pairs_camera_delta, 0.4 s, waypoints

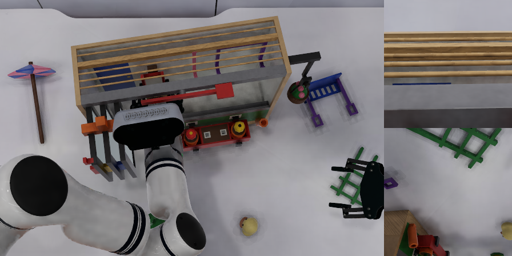R 249 100 727, -73 0 68, -12 98 -13, 53. L -67 -70 786, -13 -67 73, 99 -15 4, 39. Camera 868, 0 -30 -96

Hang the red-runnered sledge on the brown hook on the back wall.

R: position x=+0 y=+0 z=+0 grip=+1 | L: position x=-1 y=-8 z=+3 rotation rx=+0.1 ry=+0.1 rz=-0.2 grip=-12
